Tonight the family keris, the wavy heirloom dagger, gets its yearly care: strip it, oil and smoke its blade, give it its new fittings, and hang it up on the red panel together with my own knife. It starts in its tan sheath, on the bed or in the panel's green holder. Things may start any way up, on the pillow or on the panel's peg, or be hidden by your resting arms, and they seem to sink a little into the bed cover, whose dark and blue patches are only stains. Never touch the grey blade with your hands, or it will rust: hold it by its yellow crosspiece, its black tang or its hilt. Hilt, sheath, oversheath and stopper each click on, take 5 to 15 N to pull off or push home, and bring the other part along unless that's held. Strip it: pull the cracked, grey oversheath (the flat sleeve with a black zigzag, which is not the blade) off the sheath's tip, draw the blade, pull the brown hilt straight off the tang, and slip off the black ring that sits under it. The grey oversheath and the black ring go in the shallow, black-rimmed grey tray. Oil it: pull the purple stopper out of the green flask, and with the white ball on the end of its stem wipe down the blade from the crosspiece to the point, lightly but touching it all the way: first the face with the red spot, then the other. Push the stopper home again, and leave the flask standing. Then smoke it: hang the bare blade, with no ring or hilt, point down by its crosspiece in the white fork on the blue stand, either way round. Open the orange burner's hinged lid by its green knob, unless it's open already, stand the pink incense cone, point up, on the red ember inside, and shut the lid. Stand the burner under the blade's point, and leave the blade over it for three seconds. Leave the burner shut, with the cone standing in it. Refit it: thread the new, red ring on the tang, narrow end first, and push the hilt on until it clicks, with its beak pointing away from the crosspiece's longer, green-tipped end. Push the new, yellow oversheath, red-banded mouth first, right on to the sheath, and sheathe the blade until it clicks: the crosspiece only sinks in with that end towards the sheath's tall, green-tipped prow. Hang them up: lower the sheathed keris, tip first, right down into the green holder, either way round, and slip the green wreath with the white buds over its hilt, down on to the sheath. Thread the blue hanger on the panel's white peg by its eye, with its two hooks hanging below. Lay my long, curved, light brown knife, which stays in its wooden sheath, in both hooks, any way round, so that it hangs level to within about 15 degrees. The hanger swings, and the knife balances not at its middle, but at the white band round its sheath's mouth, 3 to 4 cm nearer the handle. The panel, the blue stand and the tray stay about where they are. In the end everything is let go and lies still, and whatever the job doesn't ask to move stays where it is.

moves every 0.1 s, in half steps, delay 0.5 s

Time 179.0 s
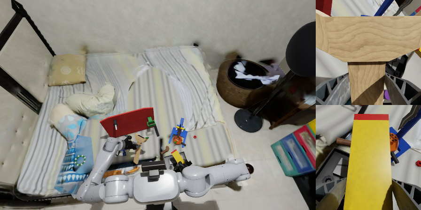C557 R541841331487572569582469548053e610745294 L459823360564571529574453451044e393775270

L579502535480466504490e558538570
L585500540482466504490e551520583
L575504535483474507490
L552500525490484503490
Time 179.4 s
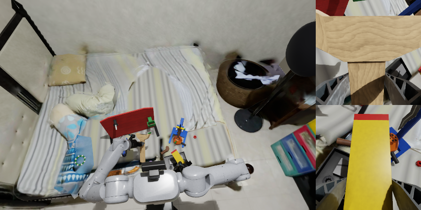C557 R541841331487572569582469548053e610745294 L466824364553578534585452476044e397778274

L554500525490482503490
L557506533485474507490e560506564
L558502523488484503490e543498558
L550500525490484503490
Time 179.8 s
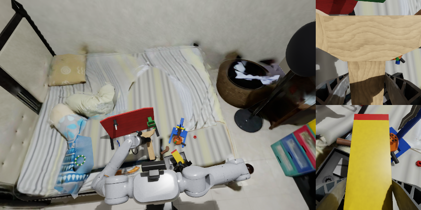C557 R541841331487572569582469548053e610745294 L481826372541585534589455506044e410786287

L546504528489480505490
L554502525490482503490
L533500515494490501490e519484538
L525500512496492502490e507480537
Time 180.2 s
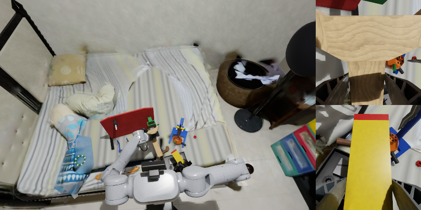C557 R541841331487572569582469548053e610745294 L490827376534589532588458522044e420787296

L515502515495490506490
L521502514493492505490
L523500512496494502490
L517500510498494502490e503482528
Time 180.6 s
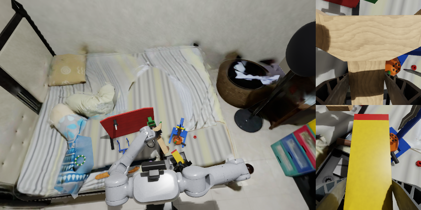C557 R541841331487572569582469548053e610745294 L498828380529591529585462536044e429787304

L511500507498496502490e493478528
L503498510500498504490
L501500510498496504490
L507500507498496502490
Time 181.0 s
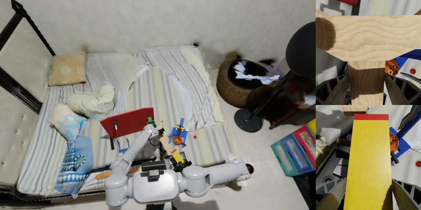C557 R541841331487572569582469548053e610745294 L501829383524593527583466543044e432784309

L512500505498496502490e496480522
L508500505e488478523
L495498508
L491500505
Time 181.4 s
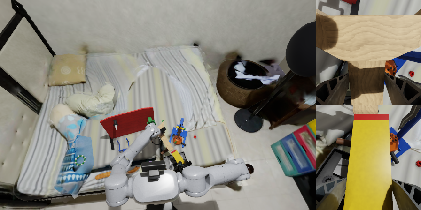C557 R541841331487572569582469548053e610745295 L503829384522594526582467547044e433781313

L494500501
L494500501
L494500501
L496500502
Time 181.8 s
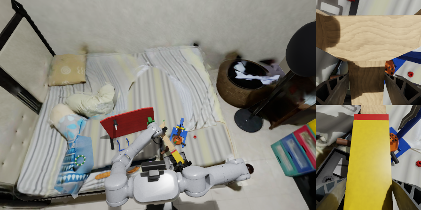C557 R541841331487572569582469548053e610745295 L506829385522594525582468548044e433779316

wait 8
R499506508502496502490
R501512516504494504490
R498508522
R492500523
R484494525
R484492525
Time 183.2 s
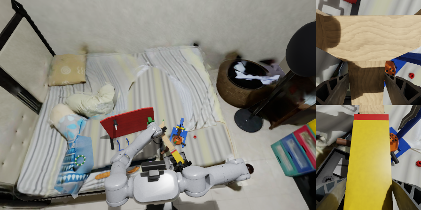C557 R540841331486571569582470549053e610745295 L505829385521594526582469548044e433779316

R473490536
R465488549
R456480562
R454480562
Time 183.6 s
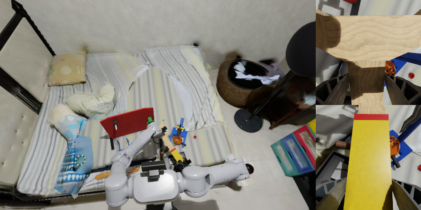C557 R539842336485571569581469549053e609746296 L505829385521594526582469548044e433779316

R454478562
R452474568506498503490 L509500493
R472486542 L504502496
R477488534 L504500498
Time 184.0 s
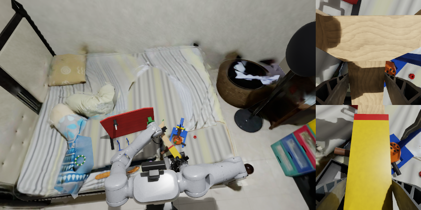C557 R534841344485571568581469549053e607748300 L504829385521594526582469549044e433779316

R479490532 L504500498
R479488534 L504500498
R481492528
R486492523
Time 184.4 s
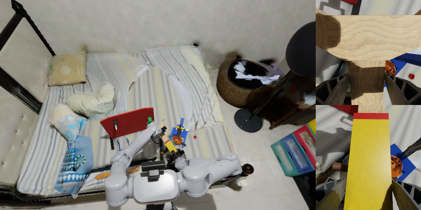C557 R527838353485571569581469550053e604751305 L504829385521594526582469549044e433779316

R488494519
R493496511
R491496511
R491496511
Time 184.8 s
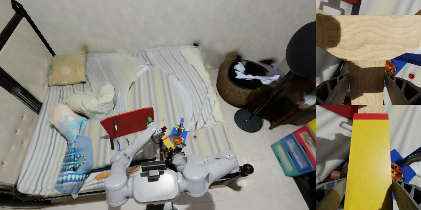C557 R523836358485571569581469550053e602753308 L504829385521594526582469548044e433779316

R491496513
R491494513
R489492515
R491492513
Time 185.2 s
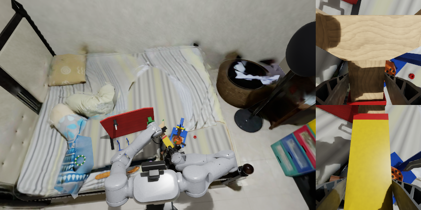C557 R522836361485571569581469549053e601753309 L505829385521594526582469548044e433779316

R491492511 L502500496
R493492511 L504500496
R493492511 L504500496
R493492511 L504500496
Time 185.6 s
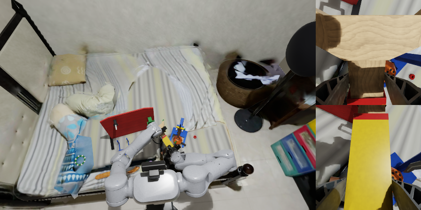C557 R521836362485572568581469550053e601754310 L504829386520594526582469549044e433779316

R493492509 L505500494
R493492509 L505500494
R493492511 L505500494
R493492511 L504500496
R495496506502500502490 L505500494
R500500500500500500490 L505500494
R500500500500500500519 L505500494
R500500500500500500519 L505500494e491492505
R498500502500500500517 L504500496e491492505
L489498509
L489498509
L489498507
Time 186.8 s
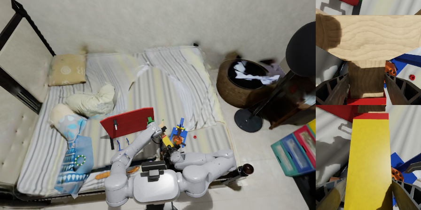C557 R521836362485572568581469550054e600754310 L504829385521594526582469549044e433779317

L491498507
R505488488 L491498507
R508476477 L491498507
R509462463 L468486503513508507490
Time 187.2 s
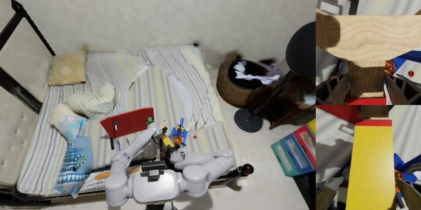C557 R521836362485572568581469550071e600754310 L506829384522594525582468548044e432778317

R512456453 L446474501525518514490e430480496
R530488481498508504500 L444478497525518514490e426476495
R549524513495516506500 L450482497521514512490
R563542532495520506500 L454482498519514512490
R544528522498514504500 L468488499513510509490
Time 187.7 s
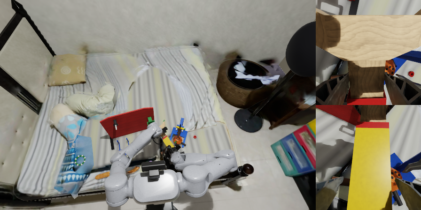C557 R522830357485571569581469550071e603752308 L503827384520593529585468542044e428777317

R546528522498516504500 L470492499513510507490
R550536527497518506500 L466490499517512510490e455476492
R561542534497520506500 L456492496517512512490e449474489
R544530522498514504500 L468492501513508509490
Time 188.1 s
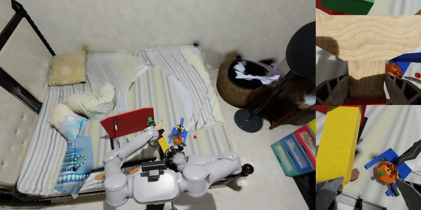C557 R528833358488572568586474543071e605749305 L495824383517590540591470529044e419774315

R544528522498514504500 L468492501513510507490
R550534527497518506500 L464492499517514510490
R561540534499522506500 L452494496517512512490
R540528522500514504500 L467498493511508507490
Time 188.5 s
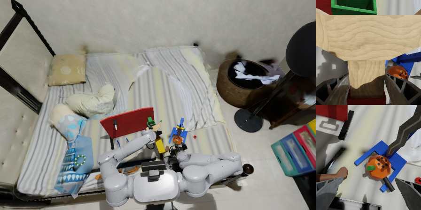C557 R539840364493573568592478532071e606748304 L489822382515586548595473518044e411771313

R538528520498512504500 L468498495511510507490
R546534526497516506500 L462498497515512509490
R559540534499520506500 L454500494517512512490
R538528522500514504500 L467502493511508509490
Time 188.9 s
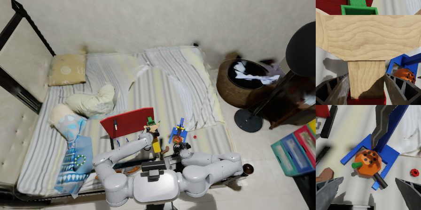C557 R547845369498574568596483522071e606749304 L484821382515582556597477508044e405769310

R538530522500514504500 L467504493511510509490
R544536526499518508500 L462504497517512510490
R557540531499520506500 L452508494517512512490
R540528522502514504500 L467506493511508509490
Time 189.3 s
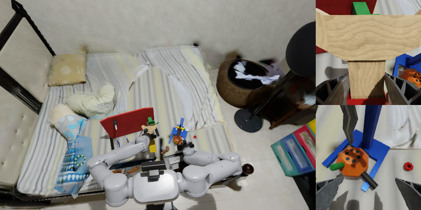C557 R556852374503575567599487511071e605750304 L478820382516576563598482498044e398766305

R538528522502514504490 L466506495511508509490
R544536526499516506490 L464506495515512509490
R555540533501520506494 L454512494517512512490
R538528522502514504500 L466510495511508507490
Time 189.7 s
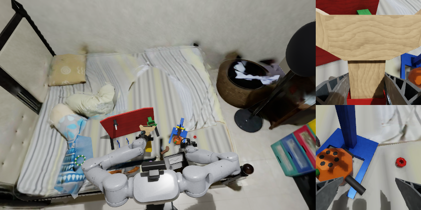C557 R565858380507575565600491499071e603752306 L472820381517570569599489487044e392763300

R538528520500514504486 L466510495511508507490
R546534526501518506486 L462508497515510509490
R555538533502520504491 L456516494515512511490
R536530521500512504500 L466512495511508509490
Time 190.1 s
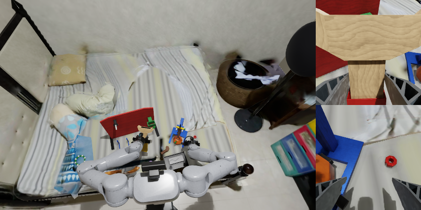C557 R574864385512575565599495487062e601756307 L466821380519564575598497478044e387760295

R513514509 L460516494513508511490
R502504500 L458516494517512512490
L452522494515512511490e487492467
L466514497509506507490e492498477
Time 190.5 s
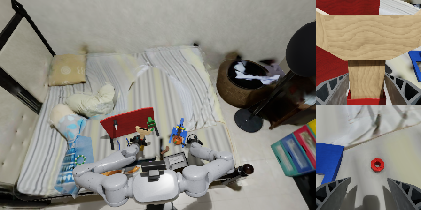C557 R584871391517575563597499475048e598760309 L460823379522556579595505470044e384756290

L472510499510504505490
L478506500512506505490
L474514496507506507490
L478510498505504507490
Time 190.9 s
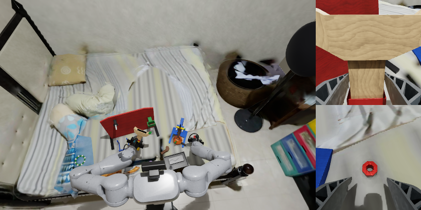C557 R585872392518575563596500474048e597761309 L455826378526550583592514463044e382754286

L480506500506502505490
L484504499506504503490
L484506499506504505490
L482506498506502505490
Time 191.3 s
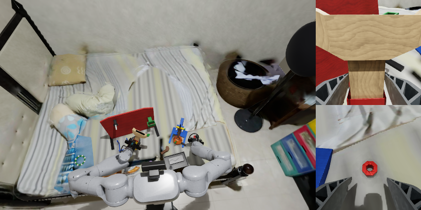C557 R585872391518575563596500474048e597761309 L451828377528545585590519460044e381754283

L484504499506502505490
L488504499
L492502501
L496498502
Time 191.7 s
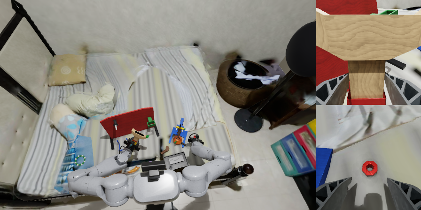C557 R585872391517575563596500474048e597761309 L449829377530543585588523458044e380753282

L496498502
L496498500
L496498502
L496498502
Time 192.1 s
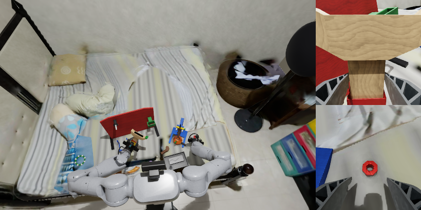C557 R585872391517575563596500474048e597761309 L447830377530542586587525458044e380753282

L496498502
L496498502
L496498502
L496498500
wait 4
R505520514
R507538529
R507542533
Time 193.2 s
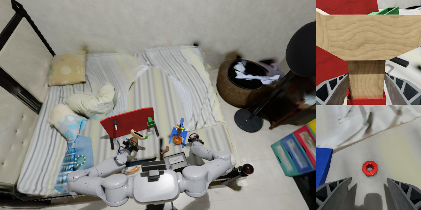C557 R585872391517575563596500474048e596762310 L447830377530542586587526458044e380753282

R501538530
R502528522
R499518514
R499510508500502500460
R498504504500502500460
R498502500500500500465
